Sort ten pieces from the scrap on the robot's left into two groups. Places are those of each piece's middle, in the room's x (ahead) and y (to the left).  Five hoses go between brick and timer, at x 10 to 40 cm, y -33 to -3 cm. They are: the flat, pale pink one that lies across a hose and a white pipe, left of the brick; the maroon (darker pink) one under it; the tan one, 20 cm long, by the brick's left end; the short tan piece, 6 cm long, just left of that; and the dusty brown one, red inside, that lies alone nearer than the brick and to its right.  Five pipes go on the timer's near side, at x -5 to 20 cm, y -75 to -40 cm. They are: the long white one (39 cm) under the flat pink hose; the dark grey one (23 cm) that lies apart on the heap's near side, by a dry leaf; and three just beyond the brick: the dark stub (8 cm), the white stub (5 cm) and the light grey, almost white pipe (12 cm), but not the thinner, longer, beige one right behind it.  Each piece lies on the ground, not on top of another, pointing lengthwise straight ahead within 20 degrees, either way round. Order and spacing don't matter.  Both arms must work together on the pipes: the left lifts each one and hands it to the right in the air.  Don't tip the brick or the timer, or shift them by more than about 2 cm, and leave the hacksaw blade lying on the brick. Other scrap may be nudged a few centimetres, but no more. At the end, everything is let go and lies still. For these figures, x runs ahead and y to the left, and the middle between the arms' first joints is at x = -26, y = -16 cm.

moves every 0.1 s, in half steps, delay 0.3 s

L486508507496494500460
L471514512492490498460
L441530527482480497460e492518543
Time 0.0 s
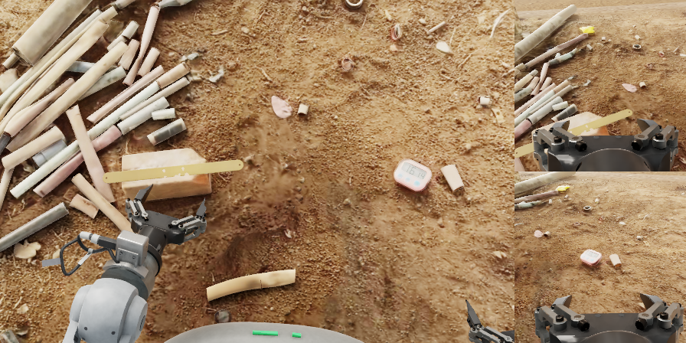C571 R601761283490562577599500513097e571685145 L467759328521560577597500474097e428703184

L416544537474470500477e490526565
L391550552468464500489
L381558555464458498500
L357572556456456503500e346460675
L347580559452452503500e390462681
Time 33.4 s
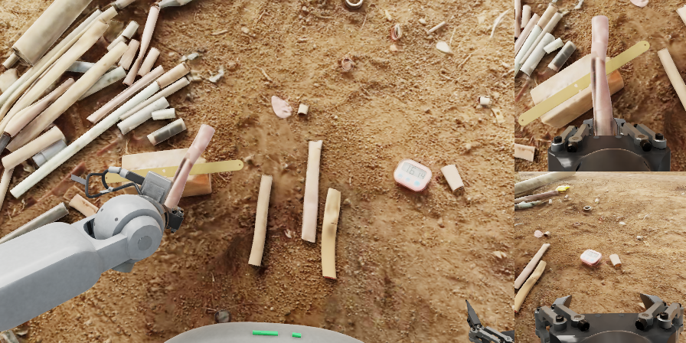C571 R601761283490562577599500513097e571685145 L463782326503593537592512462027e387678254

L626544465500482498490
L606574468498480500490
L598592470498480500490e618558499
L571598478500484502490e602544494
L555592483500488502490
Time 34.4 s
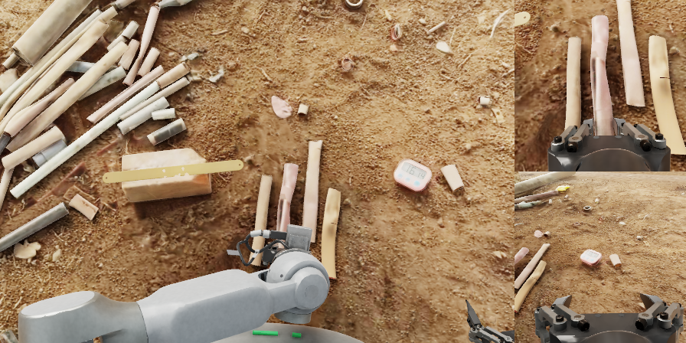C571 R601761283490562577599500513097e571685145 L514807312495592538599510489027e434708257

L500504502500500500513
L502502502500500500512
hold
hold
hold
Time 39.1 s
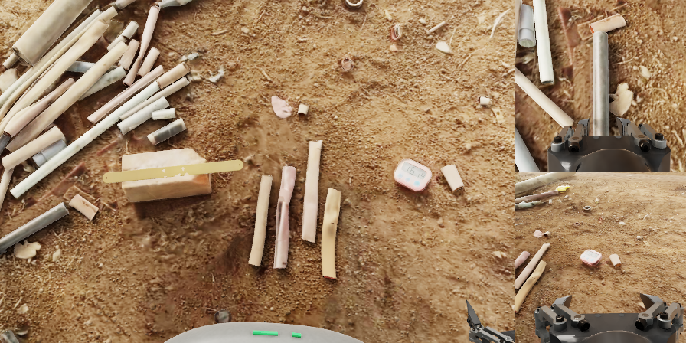C571 R601761283490562577599500513097e571685145 L369808313530594519554500416039e379669251

L500504500500502500460
L498502500500500500471
L498502500500500500483
L498502500500500500483
L498500500500500502483
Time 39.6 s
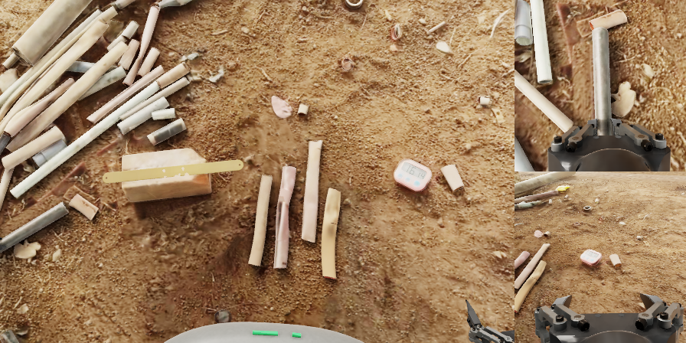C571 R601761283490562577599500513097e571685145 L369811313530594518553500416017e382672253

hold
R492500504498500502500 L506494504
R484500509 L512486507
R465496520496500506460e528498504 L531466514500500496490
R453496527493500510460e537500508 L543450522500498496490
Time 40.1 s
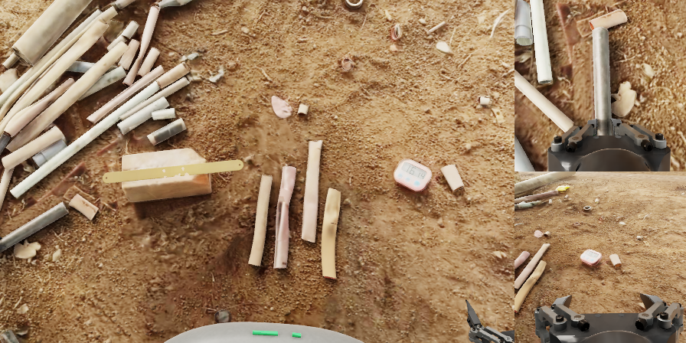C571 R601761283490563577599500512097e572685145 L369811313529594518553500415017e381671253

R432494536489496515460 L566426524498494492490
R423492547489496517478 L585412523495490486490
R411488553489498519490 L603404520493484482490
R405490554487498521500e531538548 L609406514493480480490
R401490556485498523500e593516555 L625420511491480480490
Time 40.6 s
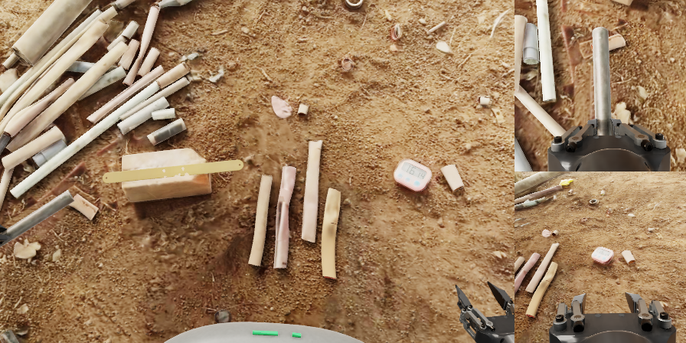C571 R590761289485567572599510511053e577687148 L377799317530594518557497418017e375661249

R403494554485496521500 L631436508491478480490
R403496548485492517500 L647456512491478478490
R402500542483492517500e641486610 L647470508489478481490
R406502541483492517500e605498618 L651478505489478481490
R408504543483492517500 L655478505491478480490e508534498
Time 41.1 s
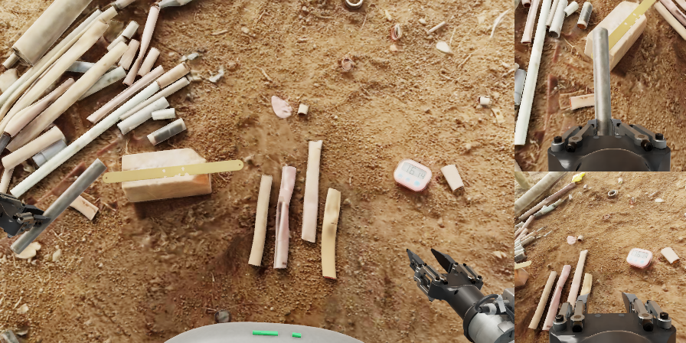C571 R568759303472571565595531507047e593693163 L404780321541590518571481433017e370649245

R408504543483496517500 L651478505489478481490e512542497
R406502545483498519500e518522609 L653476507489478479490
R406500545483496519500e510520608 L651476509491476478490
R413502547483496519500 L649478505491476480490
R408504545483498519500 L648478503489478481490
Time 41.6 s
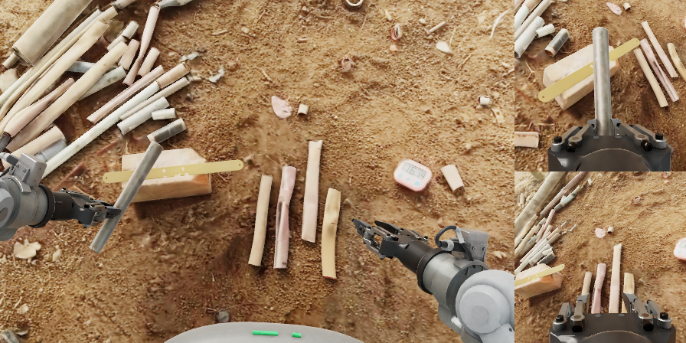C571 R544757315457573553587548504047e612695190 L440774323550584519580463453017e371655245

R405502548483500521500 L649476505489478481490
R408500543485498519500e471518586 L645476506489478481490
R418500541487498517500e473512580 L645474506491478480490
R436504532489500513500 L623474507493480482490e537546522
R447504525491500513500 L604476504493484484490e533536522
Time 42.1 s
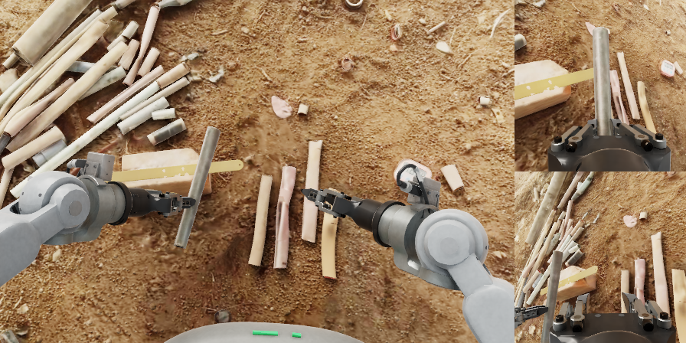C571 R521756327444571542577563497047e608701214 L476770326558578524581447475017e378668248

R463502516494500508500e503490544 L564484504496490492490
R477500513496500504500e520478541 L544486499498494494490
R494506502 L518492501
R502508498 L508496500
R502504498
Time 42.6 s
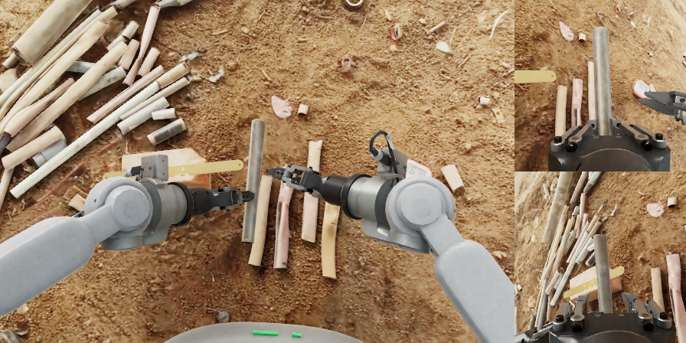C571 R507755335436567537570571492047e604703228 L500765328563572528577437490017e386679251

hold
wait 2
R490516507
R479528513
R461542520e486496541
R453548525e485494553
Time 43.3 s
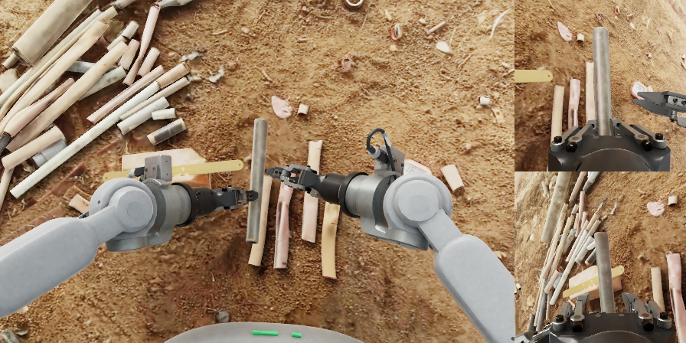C571 R507757335436568536570571492047e605701231 L501765328563572529576436491017e387680251

R467542514
R476530503
R486512505500498500460e508484528
R490502505500498502460e518476529
R502504498500498498464
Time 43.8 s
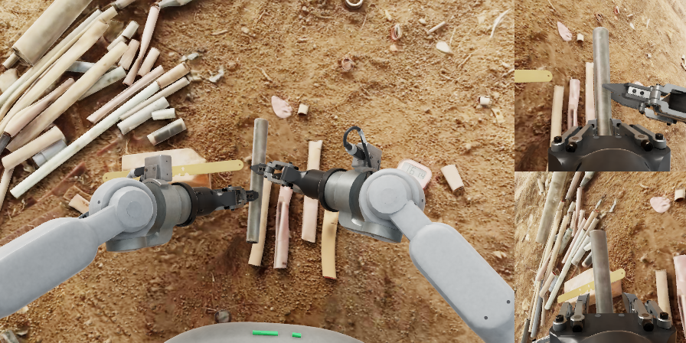C571 R500766340436568536570570492047e602701239 L501764328564572529576436491017e387680251

R502506496500500498478
R502504496500500500478
R500502498500500500478
hold
hold
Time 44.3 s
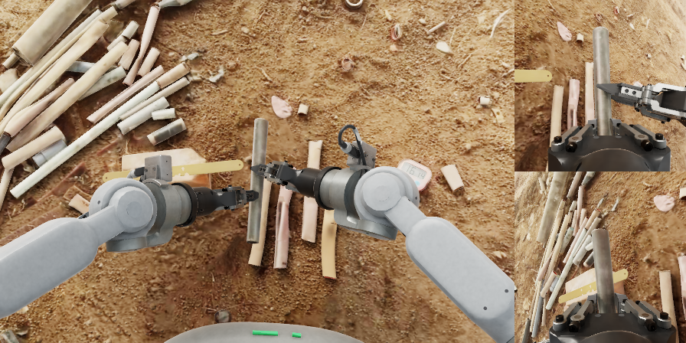C571 R498766340436567536570571492024e603699242 L501764328564572529576436491017e387680251

hold
L500500502500500500523
L500498500500500500523
R510508497 L492490496500500500520
R518510499e525476513 L484484493500500500507
R546522491500500496490e541468508 L462480496502502504500
R569528486500500492490 L448480497504506506500e466452498
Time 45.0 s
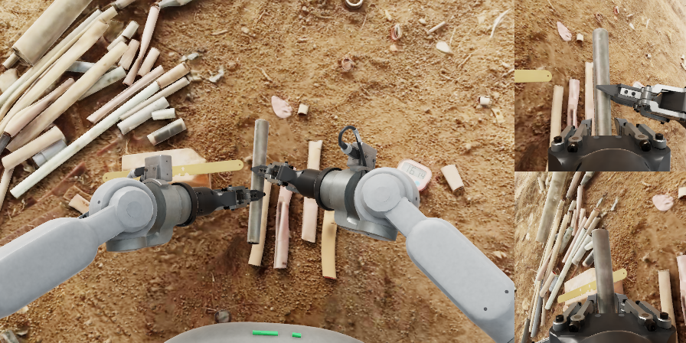C571 R498767340436567536570571492024e604698242 L501764328564571529576436491035e386679251

R596532470499500486490 L422490508507510514500e466444502
R610528464499500482490 L405502518509514520500
R625524453499500476490 L394520530511518525500
R631520448499500474490 L382538543514520529500
R631518444499500474490e568440458 L379544549514520531500
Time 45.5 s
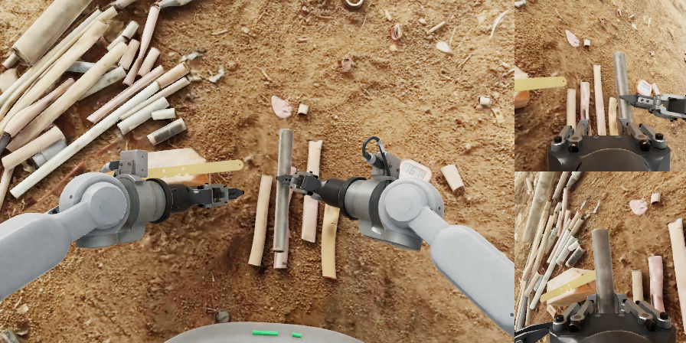C571 R513772336440571536574566492024e613692239 L489760328561574528579441485038e380670251

R631518446498500472490e562438460 L375546549514520531500
R633518444498500472490 L377546549514520531500
R631516446500500474490 L375548547514520533500
R633520444498500472490 L377546547514520531500e501480524
R633520444498500472490 L377546547514520531500e503482526
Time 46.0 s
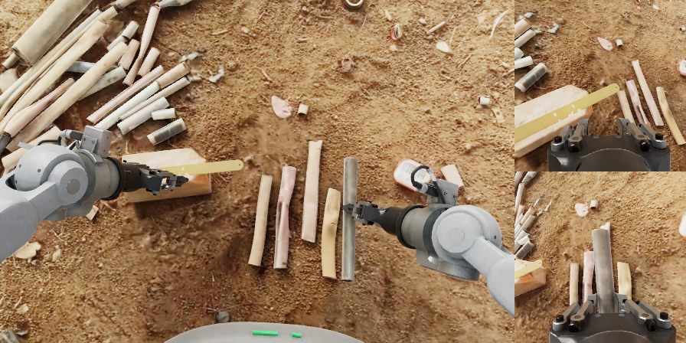C571 R546778324458584535587548490024e628680229 L462769338546584528586465461038e377664253

R631518444499502474490 L371546548514520533500
R631520442499502474490 L375546547514520531500
R631522444498500472490 L381546547514520531500
R629524444498500472490 L379546547514520531500
R619534449499500476490 L392550544514518527500
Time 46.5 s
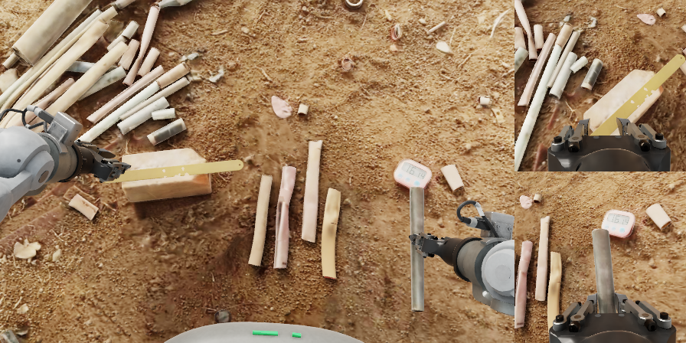C571 R579784310479591535596526489024e637667219 L432780350528590532581496442038e378661258

R611544451497502478490 L402554544511516525500
R584546463497502482490 L428554532507512520500
R561542474499500488490e495514488 L446548529505506514500
R529532486e493518490 L469536520502502508500
R510520497 L483526513
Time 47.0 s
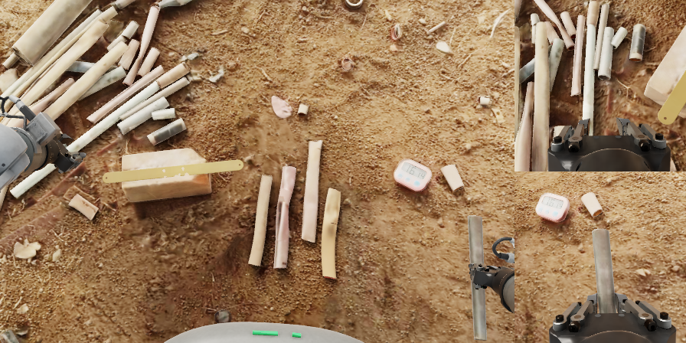C571 R608792299500594534599504489024e641659213 L407793361513591540567521429038e383664264

R499506510 L492512506
R498502506 L494506500
R498500504 L496502500
R498498504 L496502500
R498498504
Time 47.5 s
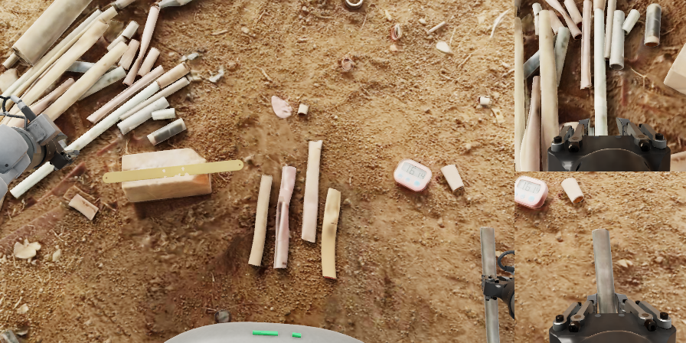C571 R614798295503594534599500489024e640661212 L403799365510591541565525428038e388669268

R498498504
R498498502
R498498502
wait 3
R498504502 L500510502
R498510500 L498520504
R498520500 L496534508
R500528498 L493542510
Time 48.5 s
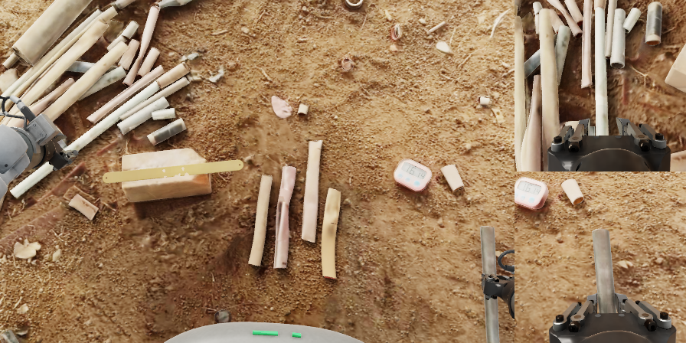C571 R614798296503594534599501489024e640662212 L402800365509591541565526428038e389670268

R500532496 L493542510
R500532496 L493536510
R500524498 L490524507
R500516496 L490516505
R500510498498500498515 L492508502500500502461
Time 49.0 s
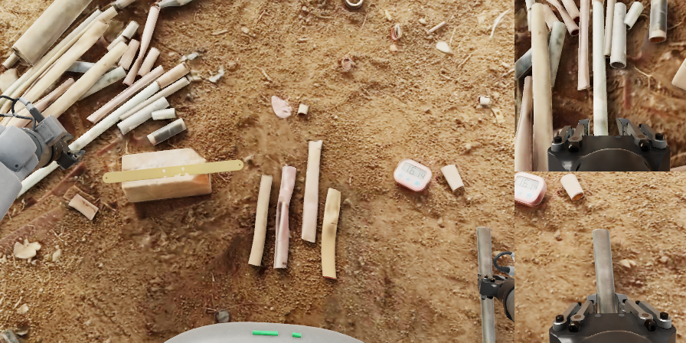C571 R614803296503594534599501489023e639665212 L403808368510590541565526428038e397676272

R500506498498500498515 L496504500500500500461
R498504498500500500513 L498500500500500500472
R502502498 L500500498500500500478
R502504496 L500500498500500500478
R502502496 L500500498500500500478
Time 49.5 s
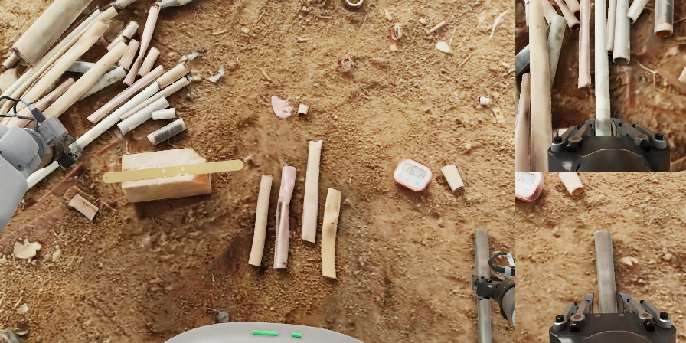C571 R613805297503594534599500489035e637667213 L402811369510591541565526428022e401678274

R502502496
R502502496
R502502496
R502502496
R502502496
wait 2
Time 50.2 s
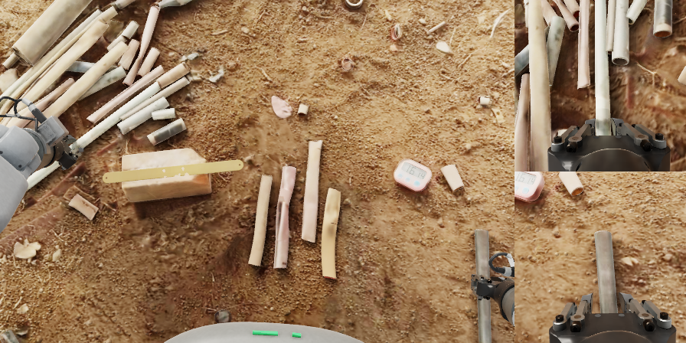C571 R613805296503594534599501489037e637667213 L403811369510590541564526428022e401678274

R500488496 L504494504
R498474492 L511486509
R482450493500500504500 L529464516500500498490
R466430498500500508500 L545444521500498494490
R437420516501500514500 L567422512497494486490
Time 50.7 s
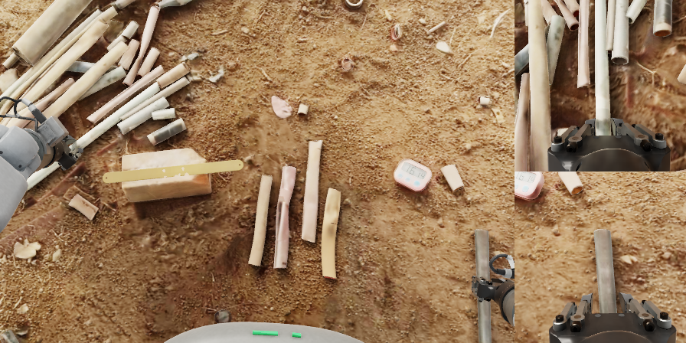C571 R613804295503594534599500489037e638666213 L403810369509591541565526428022e400677274

R413418527501498520500 L582408503493490480490
R386426547503498524507 L599406484491484475490
R379436553503498526507 L614412467488482469490
R365446558504498528506 L627432449486482467490
R361452560504498530500e477554519 L629446444486480467490
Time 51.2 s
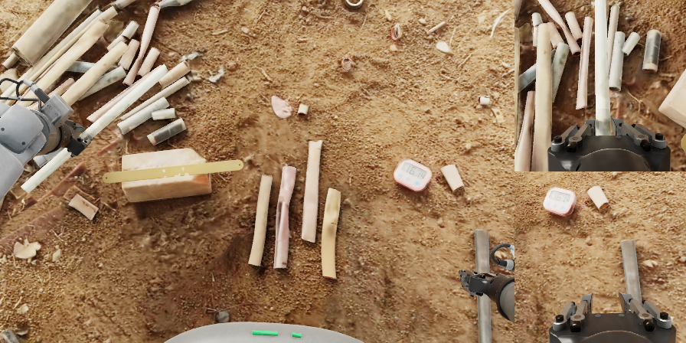C571 R599788297493594533599511489038e641659211 L414794369514592537572516433022e391670271

R359454560502498530500e471562524 L637458438486478467490
R359454560502500530500 L637464438486478467490
R359452562504500528500 L639466436484480467490
R361454558504498528500 L635466436484478467490
R361456556502498530500 L635464438486478467490
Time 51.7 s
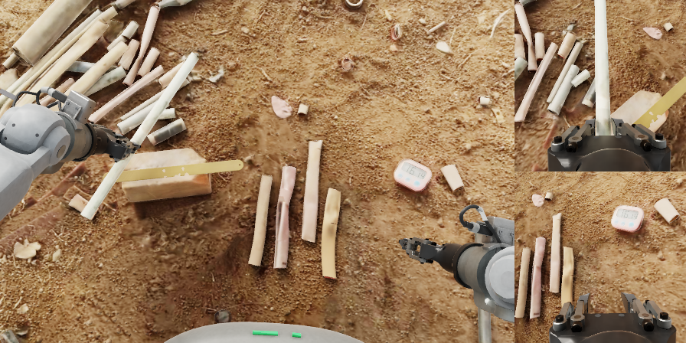C571 R564776311469588535592537490044e636670217 L447779355535589530586483452022e384668262

R363456558502500528500 L638466434486478467490
R363456558502500528500 L639464436486478467490e505516490
R361454556502498530500e449544561 L637462436486478467490e508516492
R379458551501498526500e453532559 L619468443486482473490
R394466542501498520500 L607470448489486475490
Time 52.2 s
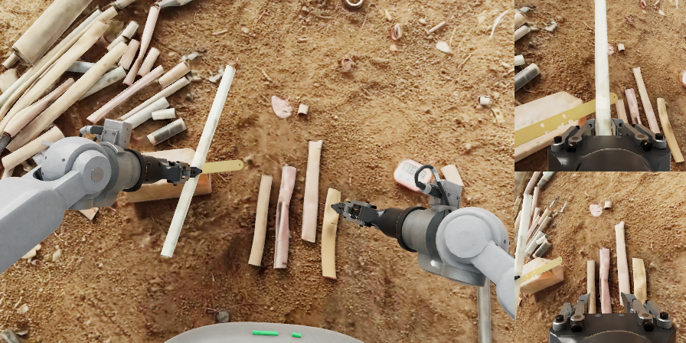C571 R535766323451579536583556490044e627682226 L476772341551581528586456473022e384673256

R423478526501498516500 L574474468493490480490
R447482517501500512500 L549480479495492488490
R478492509 L522488495498494494490
R488494505e501492514 L514492499
R496496504e505490512 L504496504
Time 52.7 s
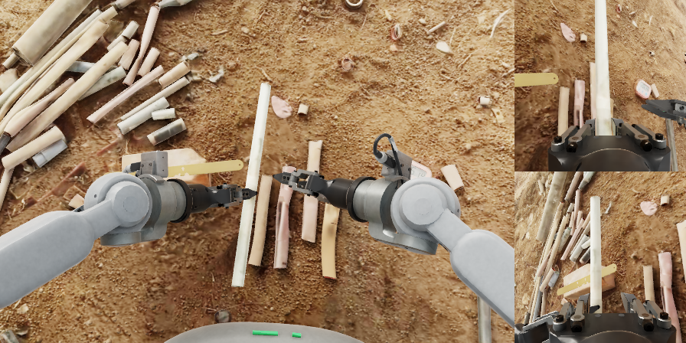C571 R510758333437569536571570492044e617690237 L499766329563573528577437490022e386677254

L504496504
L504496504
L504498504
L504498504
L504498504
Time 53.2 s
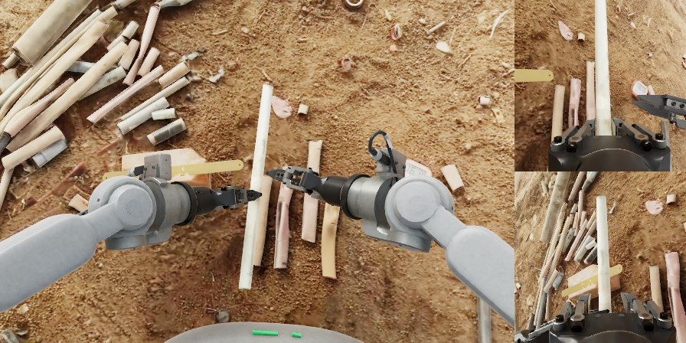C571 R508757334436568536570571492044e616689239 L501765328563572528576436492022e386678253

L504498504
L504498504
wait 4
R488514507
R479528513
R459540518
R451546525
R459534518e470508536
R473520512e486498529
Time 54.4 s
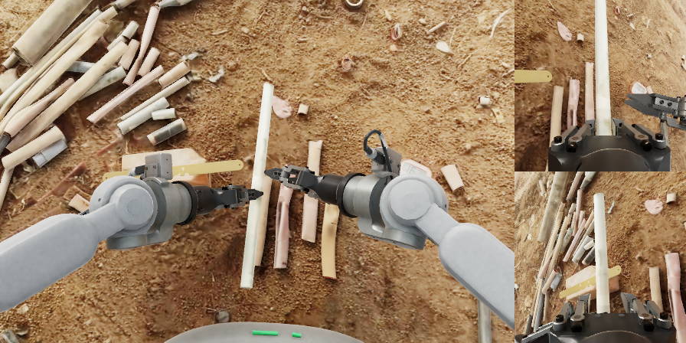C571 R506761336436568536570571492044e614691241 L502764328564572529576436492022e386678254

R488510505500498500460
R492506498500500500460
R494500500500500500467
R500502500500500498479
R500502500500500500479
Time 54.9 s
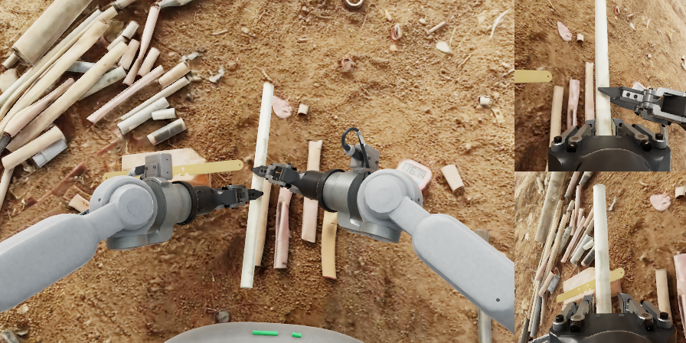C571 R499767340436568536570571492028e609693247 L502764328564572528576436492022e386678254

R500502500500500500479
hold
L498498500500502500518
L498498500500502500518
R510508499 L492492496502500500516
R518512497 L486488493500500502505
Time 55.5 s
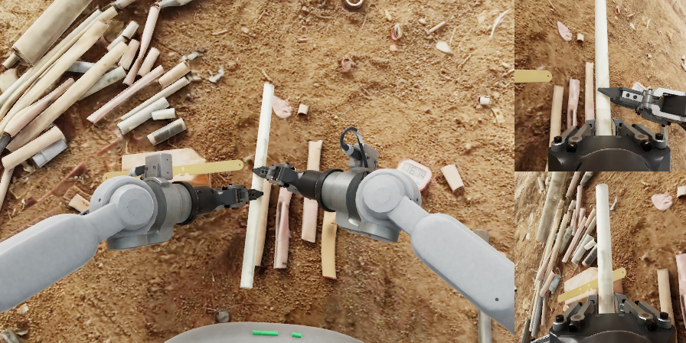C571 R499767340436567536570571492022e609692247 L502764328564572528576435492023e386678253

R550522491500500496490e530480492 L472484494502502504500
R575526484500500492490e543470485 L462482496502506506500
R611526474499500484490 L438490510507510514489
R626522465499500480490 L427496522509514518489
R640518456499500476490 L416514537511520525491e487462523
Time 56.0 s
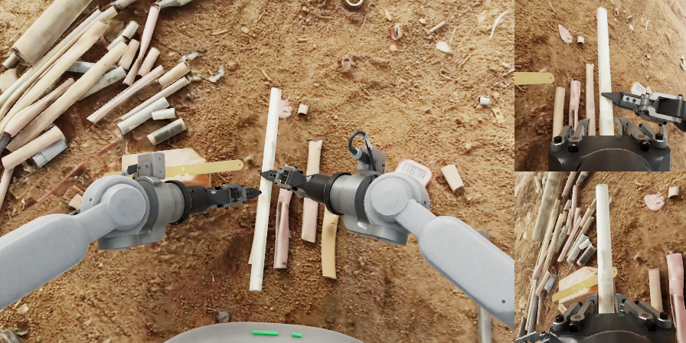C571 R505770338436569536571570492022e612690245 L498762328563572529577436490039e384675253

R643516450499502474490 L409534549514524531500e498470532
R645512448499500474490 L403546558514526535500
R643512446499500474490 L401550560514526535500
R645512448499500474490 L406550564516524535500
R643512446499500474490 L405550562516524535500
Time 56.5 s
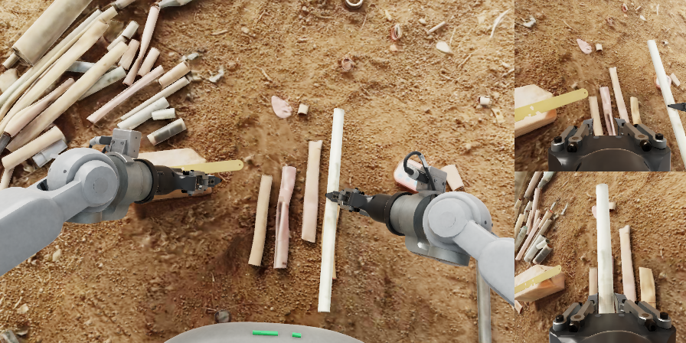C571 R541776328452581535584553491022e628677234 L476765337550582526585458468028e381667258

R645512448499500474490 L405550560514526535500e517480547
R643512448499500474490 L403550560514526535500e519476551
R643514448499502474490 L402550564516526537500
R641514446499502474490 L401552560514526537500
R641520446497500474490 L407552559514526535500
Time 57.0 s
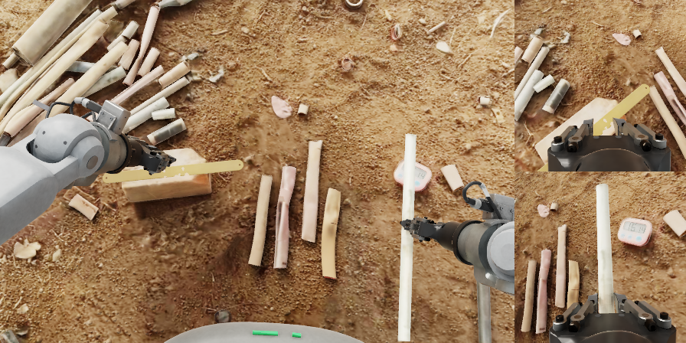C571 R574779316470589534593535490022e638664224 L456776351533590529583487445028e384664266

R639526448497500474490 L405552560516524535500
R633542452499502474490e504486472 L419556551512520529500
R624552455499502476490e501500478 L432558544509516525500
R592552469499502484490 L450552539507512518500
R571548484501502488490 L464548528505508514500
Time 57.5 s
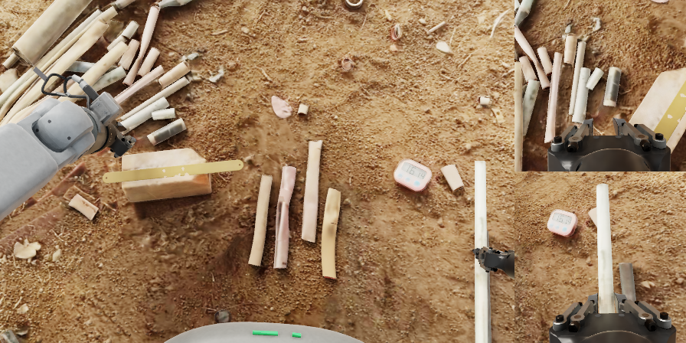C571 R609785304492594533599512490022e642654215 L434789366513592537566520428028e391664275

R533540488500500494490 L475534515502502508500
R508532492 L488526505
R496514502 L492512502
R496506502 L496506498
L498504498
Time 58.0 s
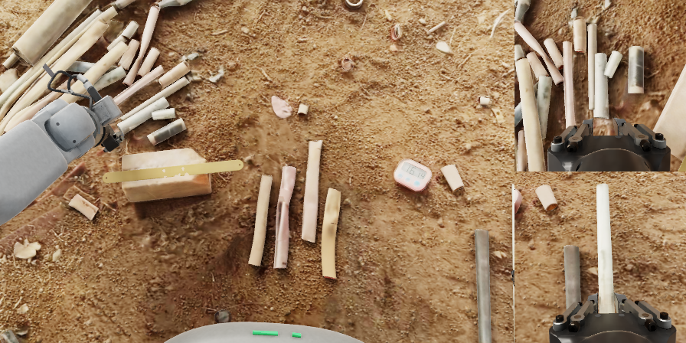C571 R628796297503595532599500489022e642656213 L426799374505591541557531424028e399669280

L498504498
L498504498
L498504496
L500504496
hold
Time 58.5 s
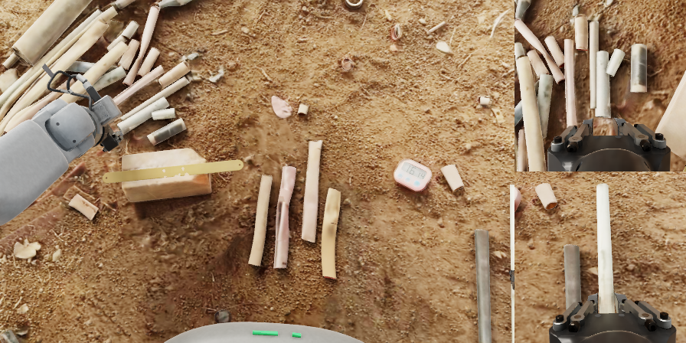C571 R627797297503595532599501489022e642657214 L425800375505591541558531424028e400670281

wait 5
R500504500 L498510504
R500508500 L498520508
R502520498 L497532514
R502528498 L491540519500502502500
R500532496 L489540519
R500530498 L485536515
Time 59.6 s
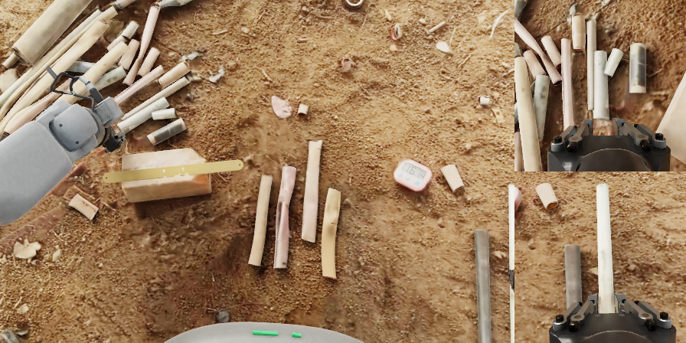C571 R627798298503595532599501489022e641658214 L426803375506591541557531424028e403672282

R502522498 L485522511
R502514498 L488514507
R502506500500500498514 L490506505500498500472
R500504500500500498514 L496504502500498500472
R500502500500500500513 L496500502500498500481
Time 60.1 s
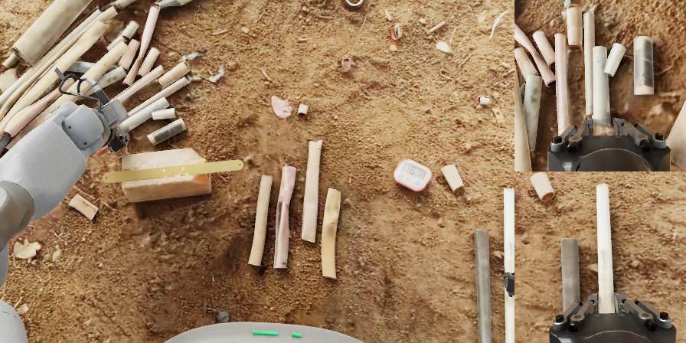C571 R627804297503595532599501489022e640662215 L426811379505591541556531423028e413678285

R500502498500500500505 L498500502500500500488
R504500498 L498500500500500500488
R504500498 L498500502500500500488
hold
hold
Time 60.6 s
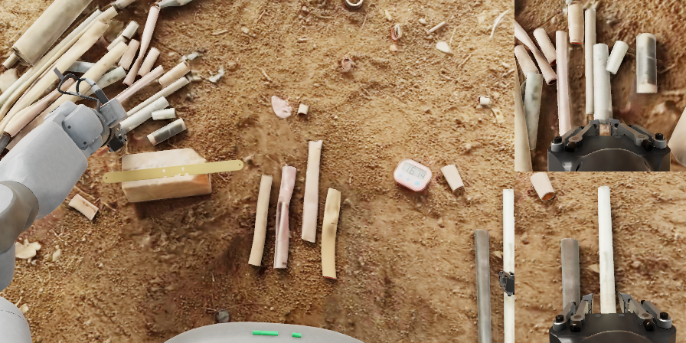C571 R627805298503594533599501489035e639663216 L425812379505591541556531423012e415679285

hold
hold
R500488494 L498490500
R499474490 L498482500
R483450489500500504500 L504466500500498498490
R470432494500500508500 L508452498498498496490
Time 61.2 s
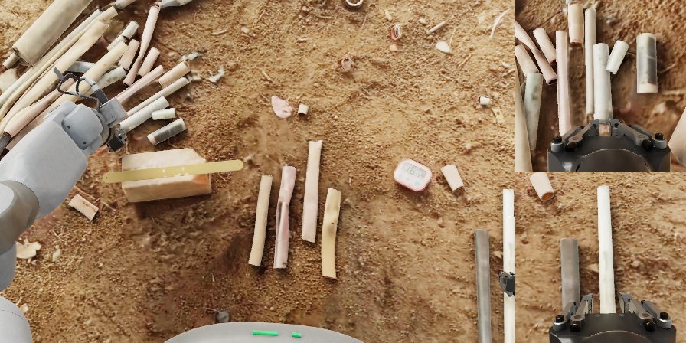C571 R627805298503594533599500489035e640662215 L425812379505591540556531423012e414678285

R439424512501498514514 L527436488495494490490
R415424523501498518514 L541424482493490484490
R386436541501498522510 L566424468491486477490
R373450547499498524500 L580428459488482473490
R361456554501498526500 L593438447486478469490
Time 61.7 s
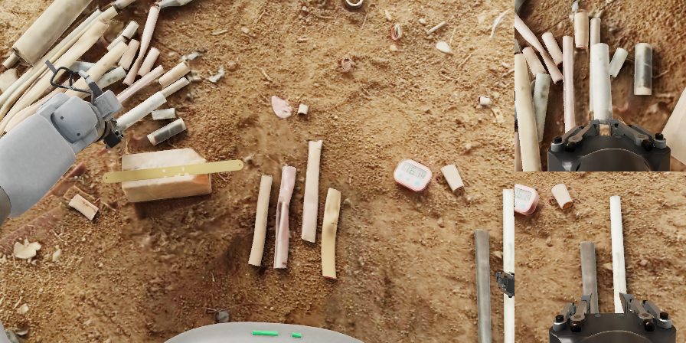C571 R618792296497595532599507489043e642655213 L426802376506592538560527425012e404672283

R357458556501498526500 L599446442484476469490
R359458552501498526500e481552523 L598456434482476469490
R357456554501498526500e478554527 L600458436484478467490
R357456554502498528500 L598460434484476469490
R357456556502498528500 L596462434482476469490
